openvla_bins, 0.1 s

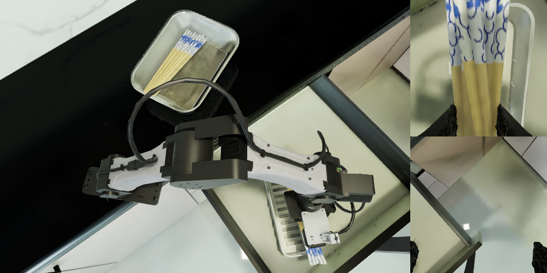R 635 -115 425, 15 -13 98, 98 13 -13, 94. L 250 197 733, 13 56 82, -98 17 4, 32. Camera 718, -9 -35 -93

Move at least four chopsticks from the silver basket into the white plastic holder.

128 128 128 128 128 128 255 128 130 135 126 128 129 79
